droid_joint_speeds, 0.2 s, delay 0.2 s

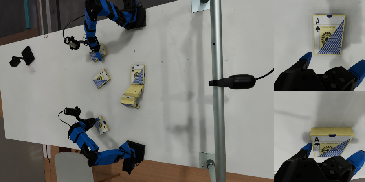R joints 69 10 36 15 93, 225 -199 12, 44 19 -88, -41 91 -1, 85. L joints -65 29 -19 83 71, 207 185 51, -3 2 -100, 81 58 -1, 84. Camera -251 -32 645, 36 7 -93, -93 -1 -36

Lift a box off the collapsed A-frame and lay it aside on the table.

[-0.03, -0.39, -0.13, 0.55, -0.19, 0.26, 0.36, -0.55, -0.02, -0.22, 0.45, 0.25]
